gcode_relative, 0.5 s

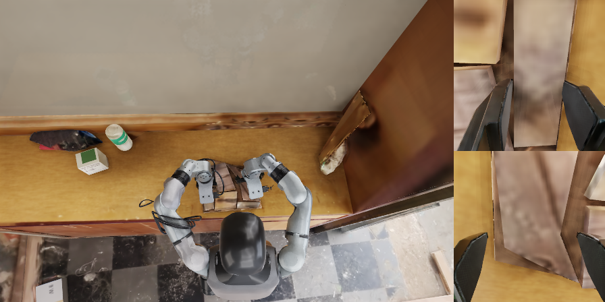R 294 -35 868, -1 0 -100, -21 98 0, 74. L 263 126 837, -18 -4 -98, -11 99 -2, 39. Camera 21 58 1888, 36 -1 -93, 1 -100 1

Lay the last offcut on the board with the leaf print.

T1 G91 G1 X0.0 Y0.0 Z0.0 A0.0 B0.0 C0.0 S74.4
T2 G91 G1 X0.3 Y0.5 Z0.2 A0.1 B0.0 C-0.4 S52.2
